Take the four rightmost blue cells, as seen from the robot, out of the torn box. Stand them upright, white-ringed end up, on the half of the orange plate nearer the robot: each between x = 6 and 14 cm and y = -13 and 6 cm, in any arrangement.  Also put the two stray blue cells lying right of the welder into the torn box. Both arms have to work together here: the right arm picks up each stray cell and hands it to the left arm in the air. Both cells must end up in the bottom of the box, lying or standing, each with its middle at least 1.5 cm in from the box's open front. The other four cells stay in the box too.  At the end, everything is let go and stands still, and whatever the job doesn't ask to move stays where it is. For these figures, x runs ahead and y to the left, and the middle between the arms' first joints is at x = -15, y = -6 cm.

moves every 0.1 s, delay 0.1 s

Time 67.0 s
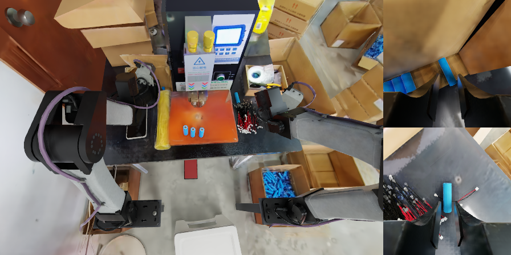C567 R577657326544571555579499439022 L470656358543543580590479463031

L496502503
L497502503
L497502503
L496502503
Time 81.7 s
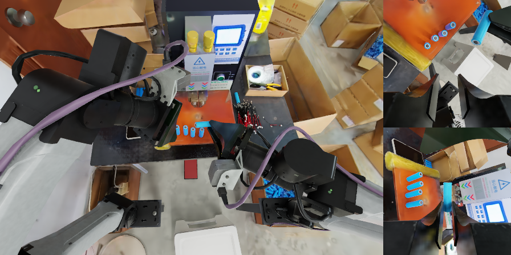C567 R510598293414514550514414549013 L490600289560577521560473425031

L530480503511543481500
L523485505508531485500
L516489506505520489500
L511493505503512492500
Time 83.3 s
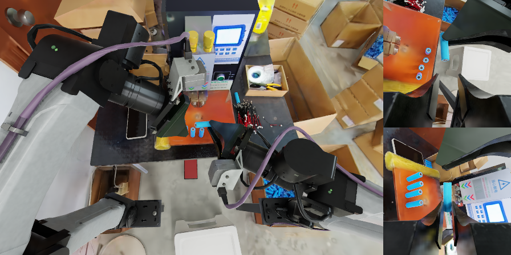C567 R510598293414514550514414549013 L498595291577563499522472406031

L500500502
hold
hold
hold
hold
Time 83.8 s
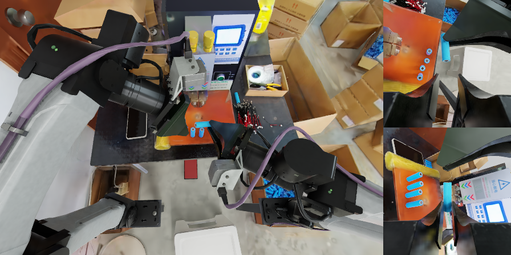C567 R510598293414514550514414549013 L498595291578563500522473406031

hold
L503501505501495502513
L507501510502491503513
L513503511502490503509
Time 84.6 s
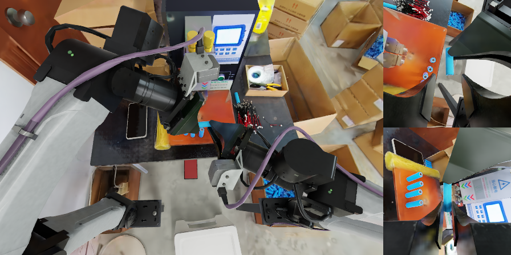C567 R510598293414514550514414549013 L505595295577563506527475407044

L510511502499498504500
L505511502499497504500
L502511503499497504500
L500511503499497504500
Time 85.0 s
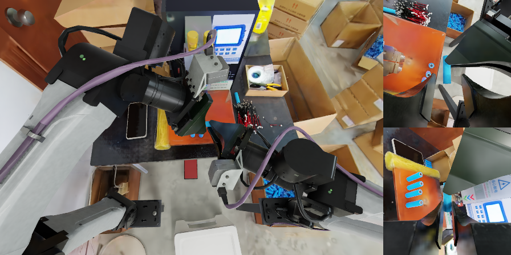C567 R510598293414514550514414549014 L508595294577563506527476407044

L500511502499497504500
L499511502499497504500
L499511502499498504500
L499508502499498503500
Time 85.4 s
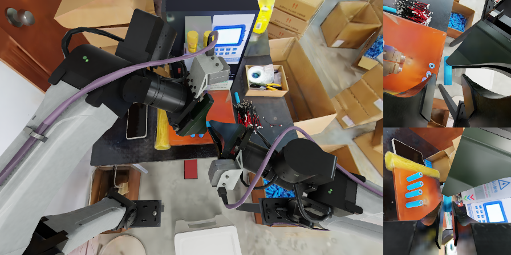C567 R510598293414514550514414549014 L508596295576564506528476407044

L500505502
L500504501
L500502500
hold
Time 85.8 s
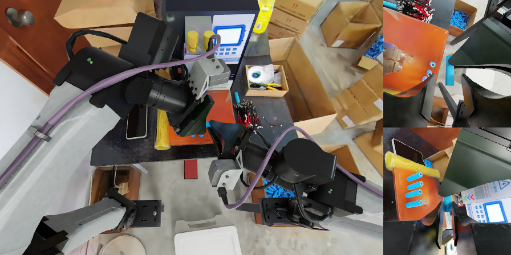C567 R510598293414514550514414549014 L507598295575566507530476408044

hold
hold
L500500500500500500460
L500500500500500500460
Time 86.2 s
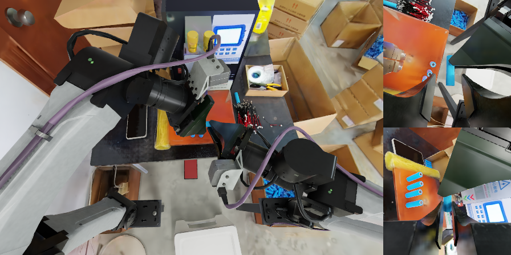C567 R510598293414514550514414549014 L507598295575566507530476408028

L500500500500500500473
L499500502501500500488
L499500502501500500488
L499500502501500500488
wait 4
R500500499500500500515
R500500499500500500515
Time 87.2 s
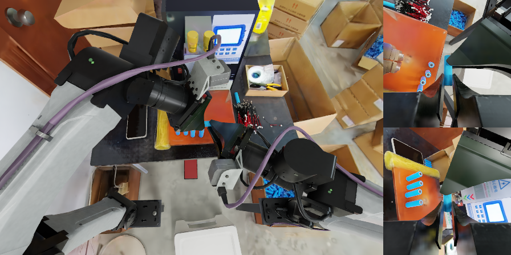C567 R510598294415514550514414549014 L508598294575565506529475408013

R500500500500500500513
hold
hold
hold
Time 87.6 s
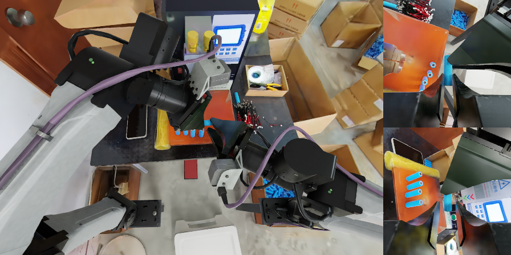C567 R510598294415514550514414549027 L508598295575566507529477407013

hold
R505503499499499499500 L490500496499499502490
R510507498498498499500 L479500494498498503490
R526513504494502501500 L455507500499484510490
R541520511490507503500 L434514503499472516490
R553532523480518508500 L421518504501462521490
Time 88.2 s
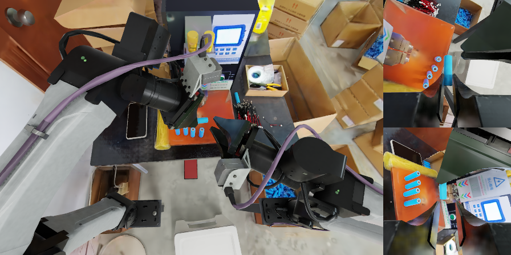C567 R516596295415511552519415549027 L498601298569570516541479411013

R556541530471525511500 L416519504502457522490
R556545534466529514500 L420520512502455520490
R556545535464531516500 L424522520502455516490
R555544536464532518500 L437522538503455509490
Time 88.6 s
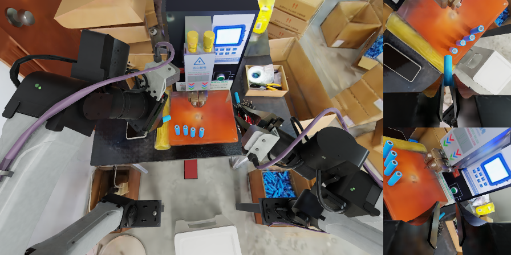C567 R535602308432515572546433557027 L474608301542581540577492436013

R554542536465533519500 L447521555507456503490
R546542540467534521500 L460520572511459497490
R539541544468535521500 L469522585513461493490
R527543548469537522500 L479523588519469491490
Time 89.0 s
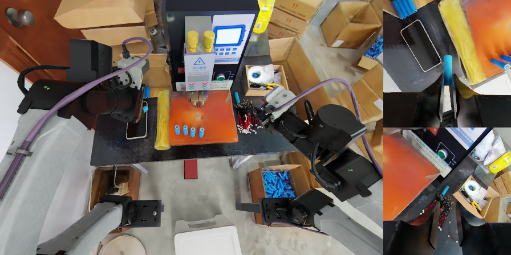C567 R550612320454529584573458554027 L462617314523582553594495466013

R521544552471539522500 L486519588525475491490
R513546556473539520500 L492517580531482492490
R510544559476539519500 L496514577534486493490
R504541554484532515500 L498514567533491496490
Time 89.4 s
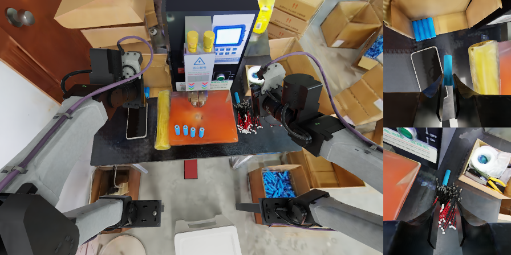C567 R553629336476553581593487536027 L459632335516573567599491486013

R501543543489524510500 L500512561531494498490
R501539522493515504500 L501509552528496500490
R501531513497510501500 L502508544524497501490
R503515508500507500500 L502505532518498501490
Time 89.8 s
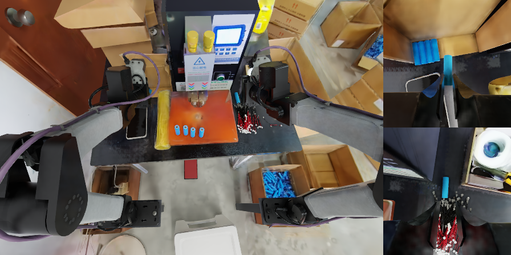C567 R552644348486564576598499518027 L458646347514559579599492489013

R504506507502506500500 L502503522512499501490
R505503504502505500500 L500495515509498501490
R505504503501504499500 L500491512507498501490
R505505502500504499500 L499490509506498501490
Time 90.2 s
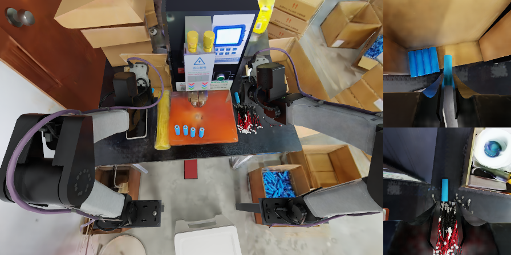C567 R551645349487563577599500516027 L459650352514553584599494488013

R505506501500504499500 L499492507505498501490
R505506501500504499500 L499493506504498501490
R504505500 L499494506504498501490
R503504499 L499495505503498501490
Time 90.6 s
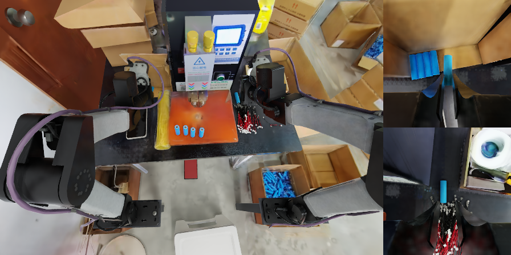C567 R552645350490562578599500513027 L459649353513551585599494488013

R501503498 L499497503
R501504497 L499499502
R500504497
R500504497
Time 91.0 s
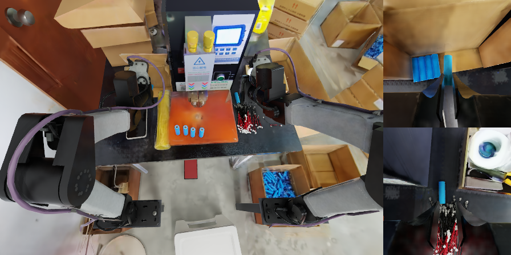C567 R553645350491562578599499512027 L459648354511550586599496490013

R500504497
R500503497
R500502498
hold
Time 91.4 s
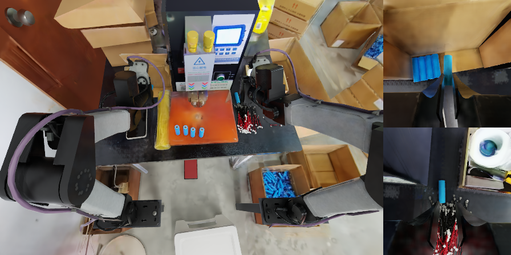C567 R553646350491562578599499512027 L459648354511550586599496490013

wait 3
R497502503 L501503501
R495504506501499500500 L502505502499501500490
R491509509 L503511505497501500490
R488510513503498501500 L504513508497501500490
R490509512503499501500 L504510511498501500490
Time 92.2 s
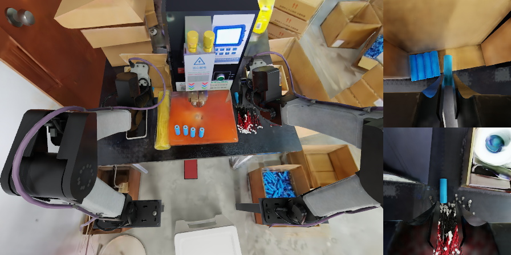C567 R551651350491564576599499514027 L459653353511554584599495490013

R493507512504499502500 L504504514500501499490
R496505510504500502500 L503498514
R498507508503500501500 L502495514502501499490
R499509504 L502494513
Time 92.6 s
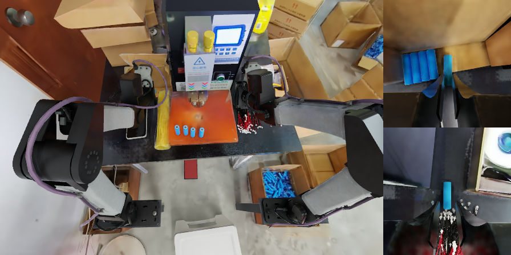C567 R549655352490563577599499514027 L460657355511556582599495489013

R500511502500500500500 L501494511
R501506501 L502494509
R500501502 L501494507
R500499502 L501494507
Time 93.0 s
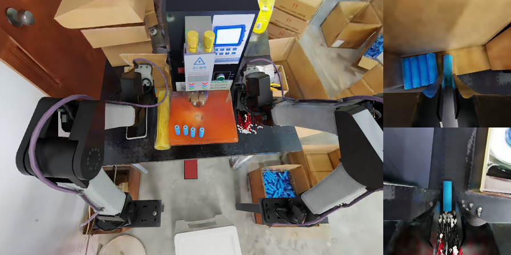C567 R550658352490564576599499514027 L460657356511555582599495489013

R500498503 L501494506
R500499502 L501494506
R500499502 L501495506
R500499502 L501496504
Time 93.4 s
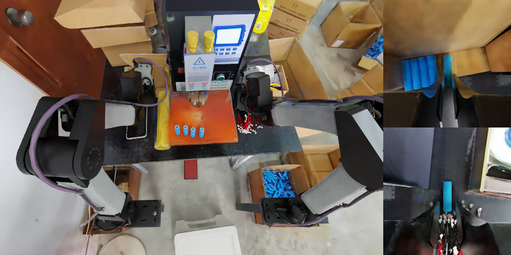C567 R549658352490563577599499514027 L460656357512554583599495489013

L501498502
hold
hold
hold
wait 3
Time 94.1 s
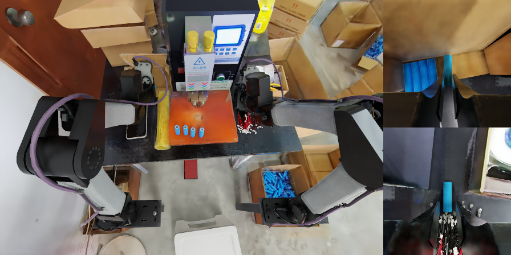C567 R549658352490563577599499514027 L460655358512554583599495489013

hold
hold
hold
R500499501500500500472 L500501499499500500514
R500499501500500500472 L500501499499500500508
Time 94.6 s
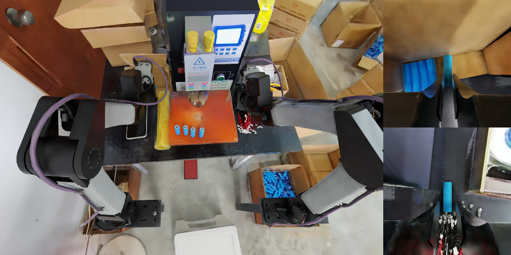C567 R549658352490563577599499514014 L460655358512554583599495488014

R500499501500500500487 L500501499499500500507
R499499500500500500487 L499502498
R499499500500500500487 L499502498
L500502498
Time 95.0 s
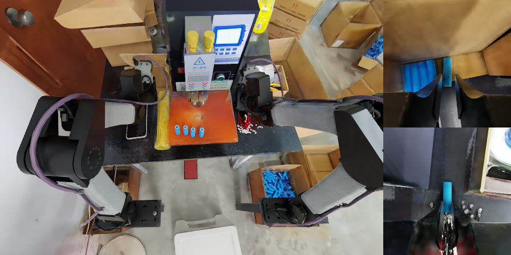C567 R549658352490563577599499514014 L461655358513554583599495488021

L500502498
hold
hold
R504494499499499500490 L500499496
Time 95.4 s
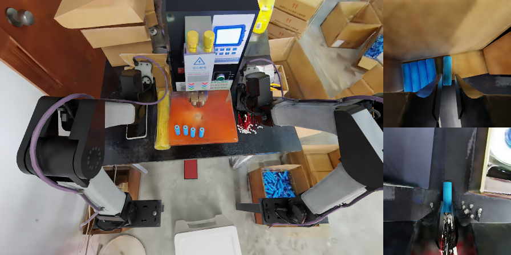C567 R549658352490563577599499514014 L460655358513555583599495488021

R507489497498498499490 L499497492499500501500
R506471491501492499490 L498492477494499500500
R505453486505487499490 L496486463489498499500
R502434467514477496490 L492472443482497498500
R500429447520469492490 L490464428476497497500
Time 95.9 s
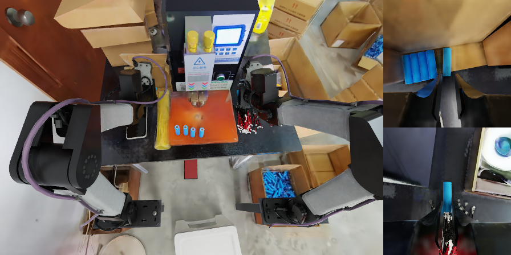C567 R551646350485558580598497521014 L460651351512561579599494489021

R501436431522464488490 L489458416470500500500
R500439429524463486490 L489453411466504503500
R493445433526463484490 L495449412469511506500
R487451436528464483490 L500449410472518507500
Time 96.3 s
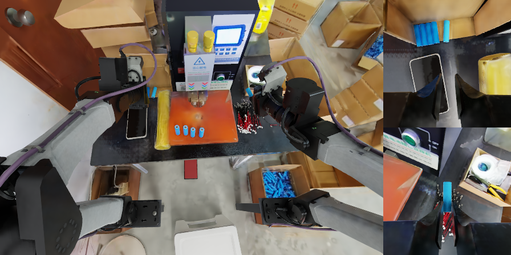C567 R553625333466540585588482544013 L458634335513574566599492490021

R474462443529465481490 L509457406478526508500
R463470446531465480490 L518461405484533507500
R452479450532464479490 L530464411491539503500
R448482453533465479490 L540463421495543498500
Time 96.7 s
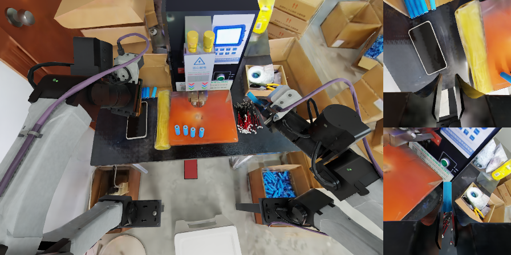C567 R543607314439517577562449560013 L462615311523584550593496464021

R445481456535465481490 L550464438498546490500
R444476457537465483490 L556466451499547484500
R447473462534470487490 L561469461498547479500
R447473465530473490490 L564471467498547477500
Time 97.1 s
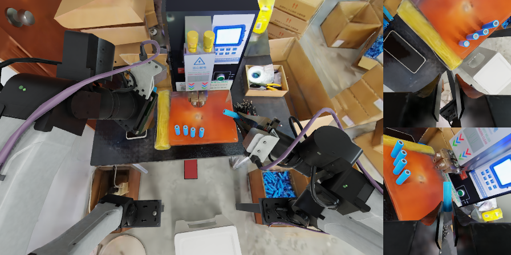C567 R527603302419512558531426559013 L476604299548579537572489431021

R453478475520482495490 L558476473496542479500
R460477483512489500490 L552479476496538481500
R477475492508495504490 L536484481497527486500
R492475499507500506490 L525489485497519491500
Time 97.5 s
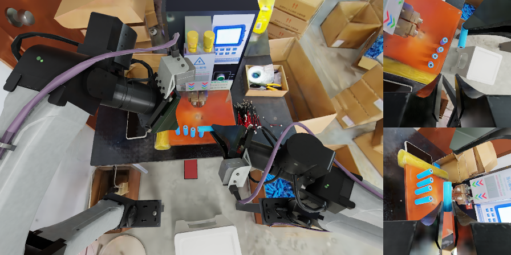C567 R511604293410516540509417554013 L493597295572568512536478409021

R500474502507501507490 L513494487497511494500
R501477501506501506490 L507497488497507497500
R501479501506501505490 L503499489497504498500
R501479501506500505490 L502499489497503498500
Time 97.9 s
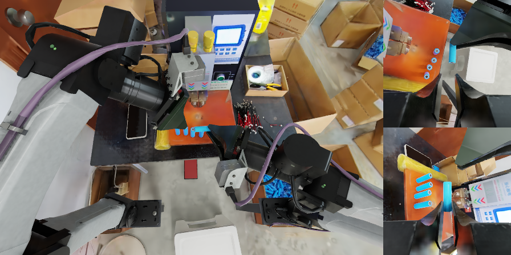C567 R510603293409514540510416553014 L497595295576564505525477406021

R501481500505500505490 L502499490497503498500
R501486499503500504490 L502499490497503499500
R500492499502500502490 L501500491498502499500
R500497500 L500500493
